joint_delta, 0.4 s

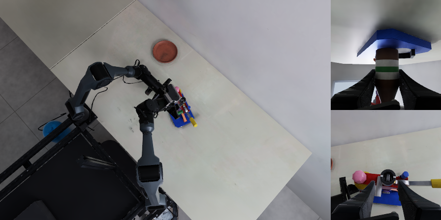R joints 52 110 -94 -44 64 80, 388 -35 227, 70 -16 -70, -23 -97 -1, 42. L joints -12 129 -72 -86 53 -49, 406 33 65, 16 -84 -52, 98 19 -1, 40. Camera 105 -255 1337, 18 20 -96, 73 -68 0

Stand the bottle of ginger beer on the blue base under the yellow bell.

R500500500500500500499 L496529436533500454460
